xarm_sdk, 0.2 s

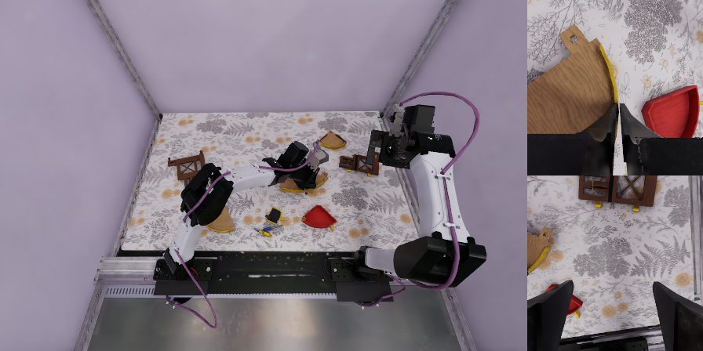R 303 -361 233, 56 -11 -82, -19 -98 0, 83. L 301 -168 75, 14 -80 -59, -89 -36 28, 4. Camera -121 10 858, 51 2 -86, 1 -100 -2
right.set_servo_cartesian([302.5, -361.2, 233.0, 179.9, -34.9, -10.9])
right.set_gripper_position(850)
left.set_servo_cartesian([300.9, -167.9, 75.2, 154.4, -49.2, -47.7])
left.set_gripper_position(40)

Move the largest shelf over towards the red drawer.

right.set_servo_cartesian([302.6, -361.2, 233.2, 180.0, -34.9, -11.0])
left.set_servo_cartesian([301.8, -199.2, 90.8, 153.5, -54.7, -45.7])
left.set_gripper_position(0)
